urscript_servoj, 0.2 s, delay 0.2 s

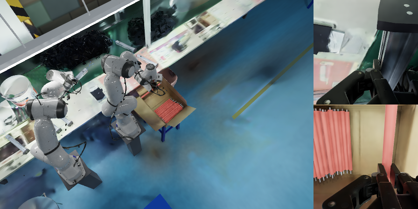R joints -21 10 -48 -157 24 167 -4, 103 -668 45, 0 -9 -100, 100 2 0, 14. L joints 116 -25 -153 -116 -57 157 83, 547 -155 151, 26 -41 -88, 95 28 14, 32. Camera -677 -28 1675, 34 -30 -89, -64 -76 1
servoj([-0.3745, 0.1690, -0.8330, -2.7383, 0.4126, 2.9140, -0.0691]) # right
rq_move(214) # right
servoj([2.0255, -0.4429, -2.6767, -2.0169, -1.0006, 2.7477, 1.4403]) # left
rq_move(164) # left

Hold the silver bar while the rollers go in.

rq_move(255) # right
servoj([2.0371, -0.4354, -2.6898, -2.0210, -1.0276, 2.6354, 1.4802]) # left
rq_move(254) # left
